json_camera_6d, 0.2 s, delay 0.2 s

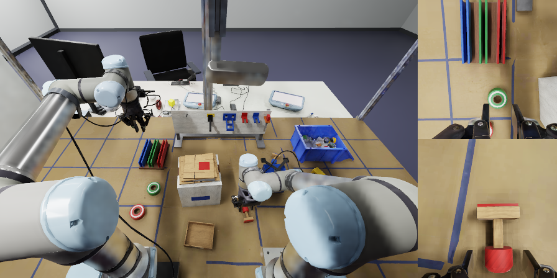R 185 353 910, 7 86 51, -99 12 -7, 59. L -316 -45 831, 0 68 73, 100 0 -1, 26. Camera 926, 0 -68 -73
{"right": {"position": [0.185, 0.353, 0.910], "rotation": [0.127, 0.498, -0.858, -0.989, 0.124, -0.074], "gripper": 0.059}, "left": {"position": [-0.316, -0.045, 0.831], "rotation": [0.005, -0.734, 0.679, 1.000, 0.001, -0.007], "gripper": 0.026}}

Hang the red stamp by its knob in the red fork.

{"right": {"position": [0.185, 0.356, 0.910], "rotation": [0.129, 0.496, -0.859, -0.990, 0.120, -0.079], "gripper": 0.017}, "left": {"position": [-0.316, -0.045, 0.831], "rotation": [0.006, -0.734, 0.679, 1.000, 0.001, -0.008], "gripper": 0.026}}
